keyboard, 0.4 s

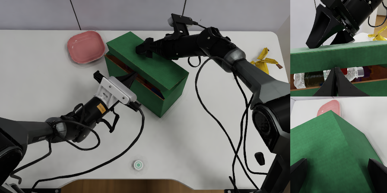R 22 682 443, -68 66 32, 73 61 30, 85. L -27 677 353, 63 18 75, 76 0 -65, 0. Camera 856, 1 92 39, 100 -1 0

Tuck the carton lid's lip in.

R> d2 f14 s3 k1 q1 l1 x1 L> a1 f5 s1
